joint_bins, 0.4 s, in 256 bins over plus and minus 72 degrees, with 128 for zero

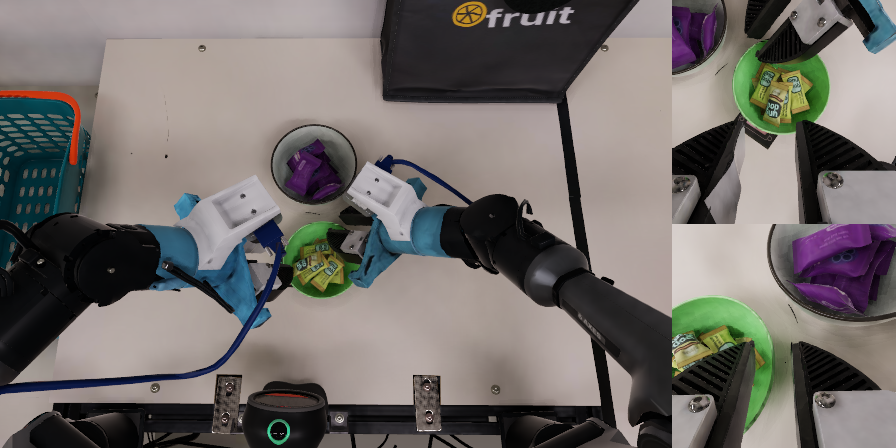R joints 22 96 -43 74 31 -95, 288 -29 202, 23 65 -73, 85 -49 -17, 23. L joints -34 76 -53 -23 49 34, 225 58 285, 18 -47 -87, -82 -56 13, 32. Camera 109 -25 847, 27 1 -96, 0 -100 -1

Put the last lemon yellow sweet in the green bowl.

115 106 127 114 145 147 64 123 113 131 153 132 88 89
